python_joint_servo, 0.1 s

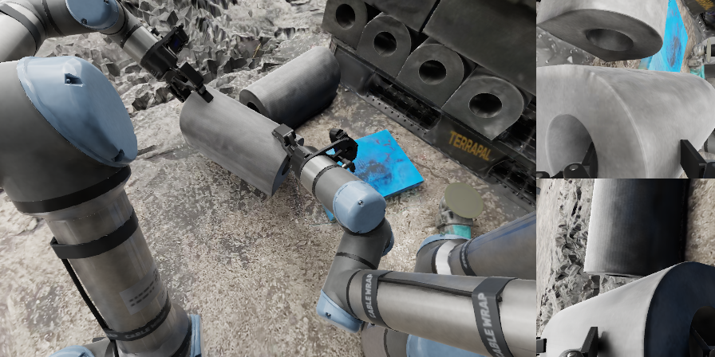R joints -31 -93 -152 25 58 98, 457 -79 172, 79 29 -54, -40 -42 -81, 73. L joints -80 -126 -71 -115 53 60, 594 111 173, -43 -68 -59, -37 -46 81, 71. Camera 67 11 755, 45 -7 -89, -8 -100 4
right.servo_j([-0.538, -1.626, -2.648, 0.441, 1.015, 1.716])
right.gripper.move(0.073)
left.servo_j([-1.394, -2.198, -1.247, -2.015, 0.932, 1.051])
left.gripper.move(0.071)

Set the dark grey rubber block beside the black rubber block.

right.servo_j([-0.498, -1.647, -2.611, 0.394, 0.942, 1.802])
right.gripper.move(0.036)
left.servo_j([-1.409, -2.265, -1.131, -2.088, 0.964, 1.092])
left.gripper.move(0.033)
